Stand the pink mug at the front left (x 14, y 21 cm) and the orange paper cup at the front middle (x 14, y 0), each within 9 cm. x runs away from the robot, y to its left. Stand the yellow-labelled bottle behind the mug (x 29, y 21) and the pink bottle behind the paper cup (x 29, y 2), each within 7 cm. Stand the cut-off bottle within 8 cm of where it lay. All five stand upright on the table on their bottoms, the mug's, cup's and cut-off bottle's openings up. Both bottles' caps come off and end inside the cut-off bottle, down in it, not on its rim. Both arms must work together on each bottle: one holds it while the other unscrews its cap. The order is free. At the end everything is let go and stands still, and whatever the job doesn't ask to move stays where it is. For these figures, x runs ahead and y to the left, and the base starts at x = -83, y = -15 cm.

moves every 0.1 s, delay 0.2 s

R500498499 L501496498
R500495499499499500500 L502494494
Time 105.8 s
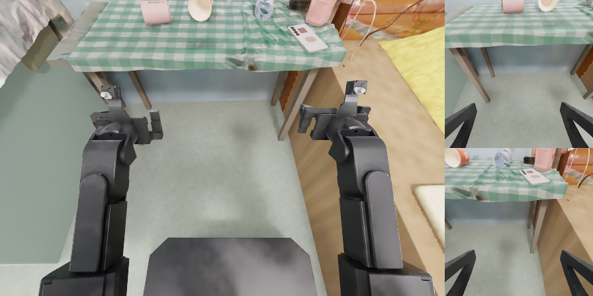C561 R563598337499536593600500501099e574609220 L445601334496539592600503503099e437609217

R499489497498498499500 L504482488499501500500
R499480495499498499500 L506471483498502500500
R498468494499497499500 L508459480499503499500
R497462493498496498500 L510454478500504499500
R497453493499495498500 L508450477501504500500
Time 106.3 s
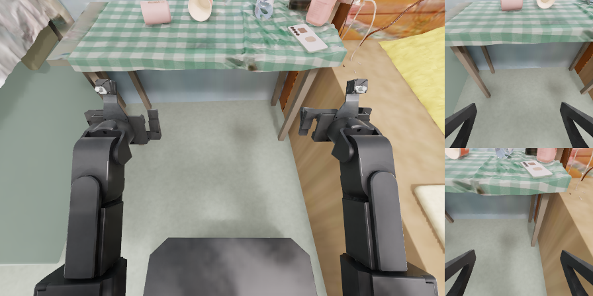C561 R562598334497544590600501503099e575609221 L447595329497545589600502502099e437609217

R496451491499494498500 L507447478501503500500
R496449490499494498500 L506446479502503500500
R496449490498494498500 L508447479502504500500
R496449490499494497500 L506449478502503501500
R496450490499494498500 L507466478502504500500
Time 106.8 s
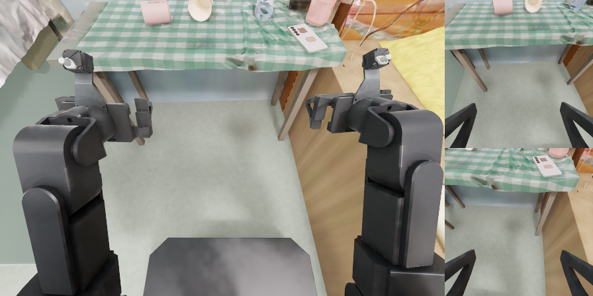C561 R559583327489556582599501513099e580607230 L451575317503551586600500497099e435608223

R498467494501497498500e521484521 L506474487503503500500e491491508
R501481500505498496500e515488506 L501482493e424462521
R496482492497498499500 L504486488499502501500
R496484491496497499500 L503486489500506509500
R505479498504495489500e537467506 L506490492500504503500e494485498
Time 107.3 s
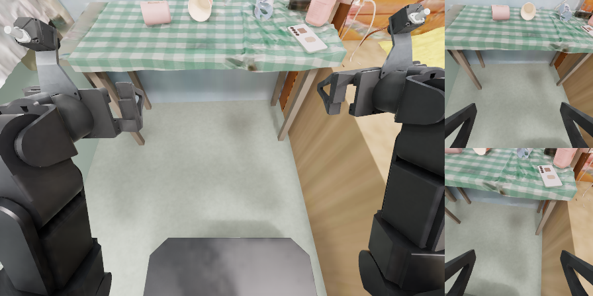C561 R557570324483560578598504518099e589602242 L453563311506551586600495496099e425604233

R494489499 L505490497e509493496
R494494498 L503488498
R498498497e509483492 L502489498
R498498498e512482496 L503489498
R498484493497497498500e516475510 L503491489499503504500e481476501
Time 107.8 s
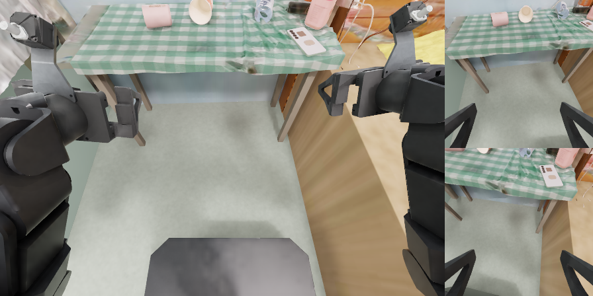C560 R560565322484560578598501519099e607590243 L456559308508551586600496493099e412592236

R498484492496498499500 L504493489e495485494
R498479499502498498500 L504490492
R499485500e511478501 L500490496
R499489500e514476498 L500490496
R501492499 L500490496
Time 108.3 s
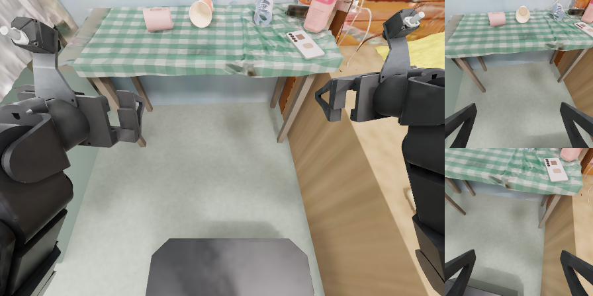C559 R557570323484564575598501520099e608590247 L455561311509551586599499490099e405592243

R500492499 L499489496
R497482493496497499500e513475512 L502491488498502501500
R497484492496497499500e515473511 L502493489e476469507
R500478500503498498500 L502494491e477470508
R499487500503498500500 L501491497500502504500
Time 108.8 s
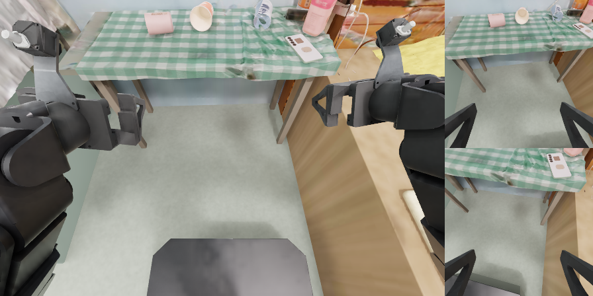C560 R554575320482567572597502523099e611590246 L453566306508552585600498491099e403595238

R498495498e509481495 L502488498
R501498497e512478495 L503488498
R502499496 L503488498
R500498497 L503488498
R497486491496498499500e509476510 L506494491499502499500
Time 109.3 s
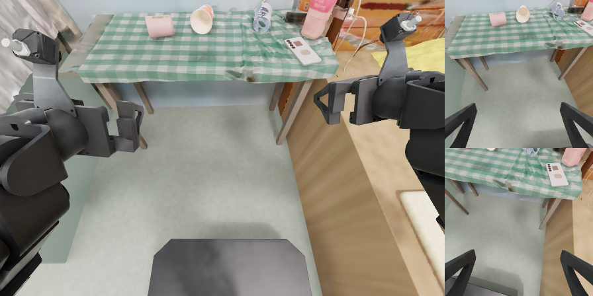C560 R556569326482564574597500524099e617580253 L454561311508553585599501490099e398585246

R497486492496498499500e511474511 L506496490498502499500e506497491
R499480500503497497500 L506498490497502499500
R499489500 L504495494
R499494499 L503492496
R500498498e508481498 L502491497
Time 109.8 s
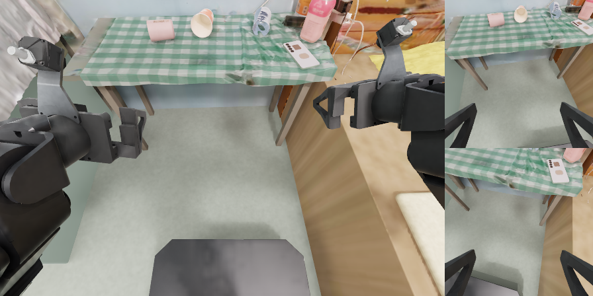C560 R556573321482567572597500524099e620580250 L455566307509554584599502488099e398589242

R501501497e510479498 L503491497
R502500497 L502489497e508496497
R501498499 L503492497
R500501498 L503496496499500497500
R501503498 L503500496
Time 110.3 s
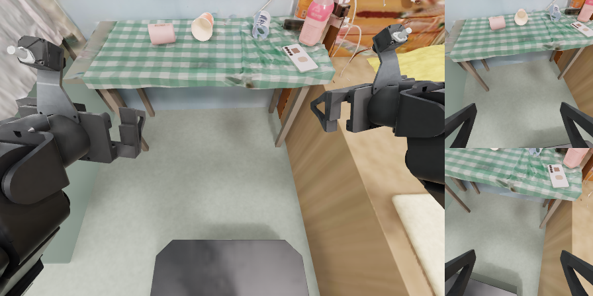C560 R556575318481566573597500526099e622577247 L455564304509553584599502489099e399590238

R501503499 L504502496
R501504499 L504502496e501501501
R501503499 L504502496e501501501
R501504499 L503501496
R501504499 L502501497
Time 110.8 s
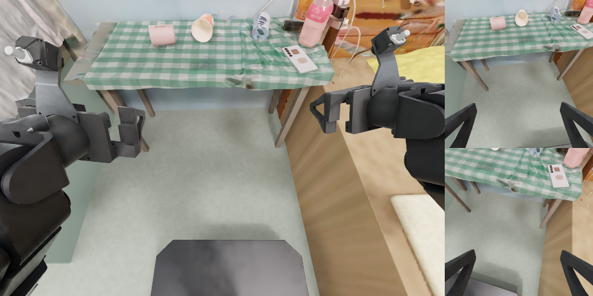C560 R552577317480566572596500526099e619579247 L451567302508553584599501490099e397593235

R501504499 L502501497
R501504499 L503502496e500501501
R501504499 L503502496
R501504499 L503501496
R501504499 L503501496
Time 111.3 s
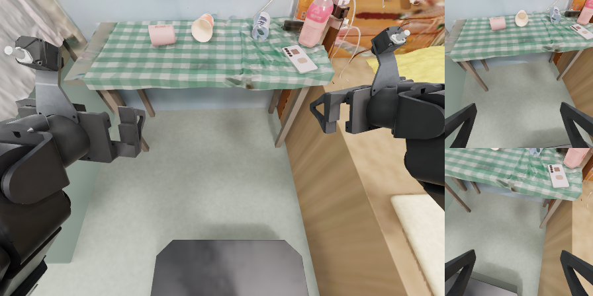C560 R552577317480566572596500526099e619579247 L451567302508553584599501490099e397593235

R501503499 L503501497
L503501496e500500501
L503502496e499499502
L503502496
L502501496
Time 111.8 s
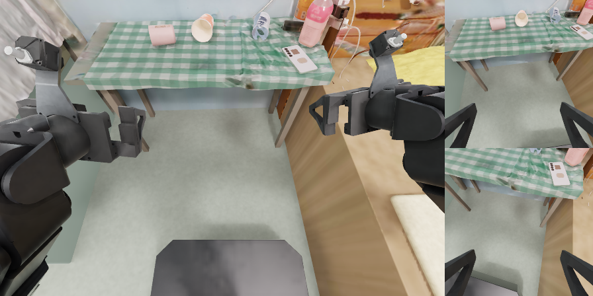C560 R552578317480567572596500526099e619580246 L452567302508553584599501490099e398593235

L502502496
L502502497
L502502496e500501501
L501502496
L502502496
L501501497e500501501
L501501497
L501501497 B505500501
L501501497 B510499501
L501501497 B515499502
L501501497 B519499502
